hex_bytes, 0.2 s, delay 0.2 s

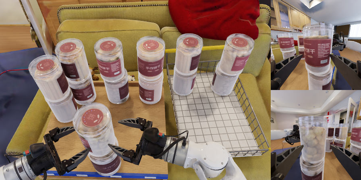R -84 634 355, -95 0 32, 32 0 95, 87. L -206 637 343, 85 -1 52, 52 0 -85, 86. Camera 966, -3 76 65, 100 4 0

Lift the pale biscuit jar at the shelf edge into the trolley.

8087C18A180080080001180A83187C800800800014
